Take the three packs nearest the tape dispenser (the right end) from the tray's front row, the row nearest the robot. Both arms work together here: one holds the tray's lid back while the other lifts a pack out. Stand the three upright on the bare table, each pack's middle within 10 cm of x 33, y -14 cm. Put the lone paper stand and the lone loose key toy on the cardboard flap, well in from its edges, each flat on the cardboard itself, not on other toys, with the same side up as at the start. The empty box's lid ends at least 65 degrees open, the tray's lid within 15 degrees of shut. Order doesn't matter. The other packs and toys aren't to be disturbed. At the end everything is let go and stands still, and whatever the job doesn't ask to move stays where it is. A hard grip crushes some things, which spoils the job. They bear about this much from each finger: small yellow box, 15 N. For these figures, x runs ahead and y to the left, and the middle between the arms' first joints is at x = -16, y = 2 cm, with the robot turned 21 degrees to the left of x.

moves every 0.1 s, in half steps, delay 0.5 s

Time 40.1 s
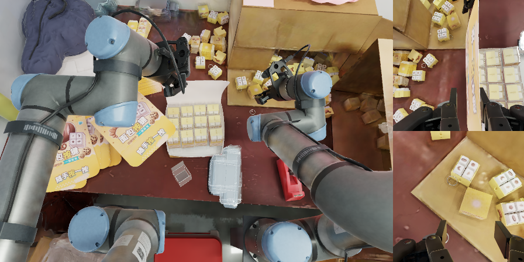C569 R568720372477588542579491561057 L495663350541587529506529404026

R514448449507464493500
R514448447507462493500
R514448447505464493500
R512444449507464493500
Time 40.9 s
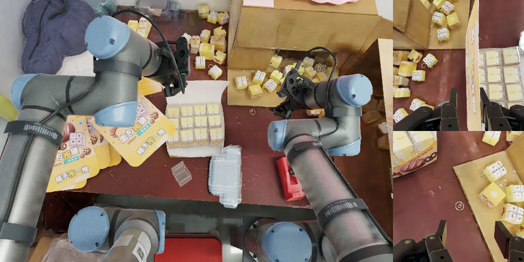C569 R572702352468588535541480589057 L495663350541587529506529404026

hold
hold
R492504501500498500500
R465516500500492498500
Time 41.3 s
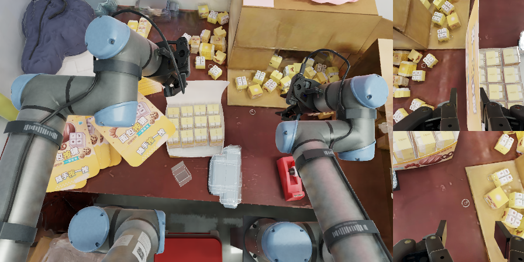C569 R574696347466588533529476593057 L495663350541587529506529404026

R426532496501486496500
R389548488501478494500
R367558478503474493500
R354562465503470493500
R352564452505470493500
R359560442505468493500
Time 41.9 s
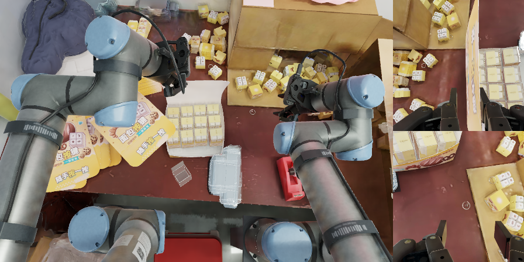C569 R570697347466588532526476593057 L495663350541587529506529404026

R374556438505470495500
R397546440505474495500
R422536448504482497500
R454520465504488497500
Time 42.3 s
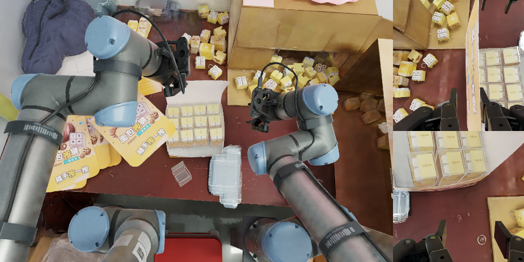C569 R546708342465589528510473596057 L495663350541587529506529404026

R479508485
R495502497
hold
hold
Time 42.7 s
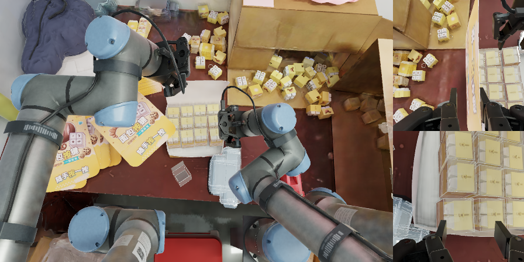C569 R526716333463589525493471595057 L495663350541587529506529404026

hold
R500508500
R500514500
R500520500
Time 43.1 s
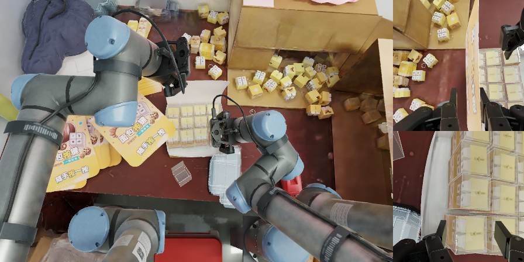C569 R520719328463589524488469594057 L495663350541587529506529404026

R498518502
R498518502
R500514500
R502514500500502500500
R500512500
R498512502
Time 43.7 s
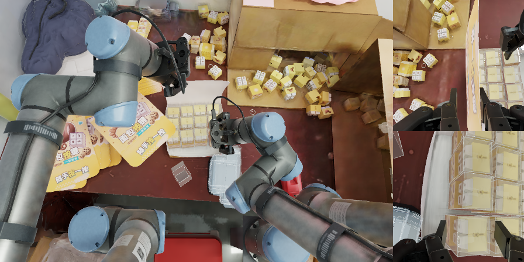C569 R520721328463589524488469594057 L495663350541587529506529404026

R498510500
R500512500
R500508500
R500506500
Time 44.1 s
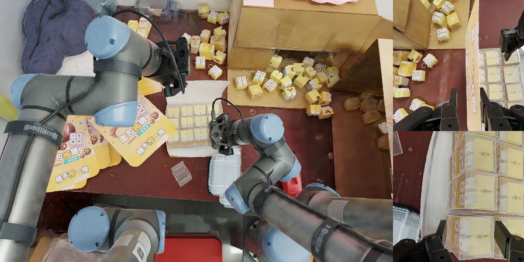C569 R520724329463589525488469594057 L495663350541587529506529404026

hold
hold
hold
R501502496
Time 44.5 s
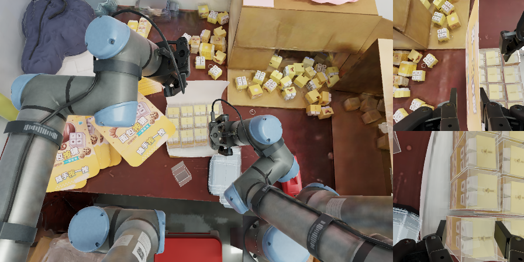C569 R520726329463589525489469594057 L495663350541587529506529404026

R501502494
R501502492
R501502494
R501502494
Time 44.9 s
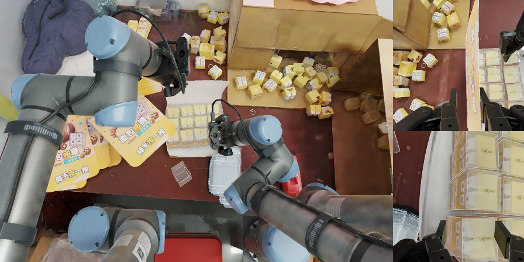C569 R520726329462589525489469594057 L495663350541587529506529404026

R501502494
R501502492
R503502491
R503502493
R503502493
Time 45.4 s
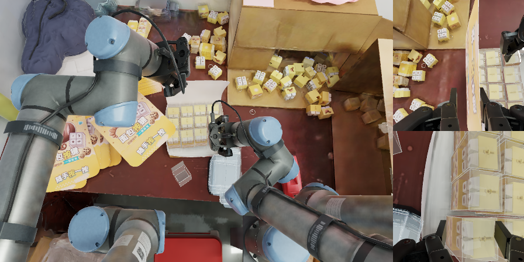C569 R520726328462589525489469594057 L495663350541587529506529404026

R501502494
R501502492
R501502494
R501502496
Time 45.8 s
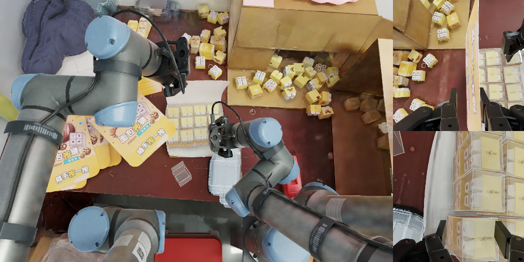C569 R520726327462589525489469594057 L495663350541587529506529404026

hold
hold
hold
hold
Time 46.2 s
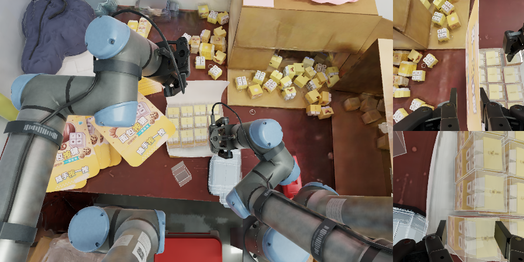C569 R520726326463589525489469594057 L495663350541587529506529404026

R500500500
hold
R500498500
R500496500
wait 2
R498498502
R498498502
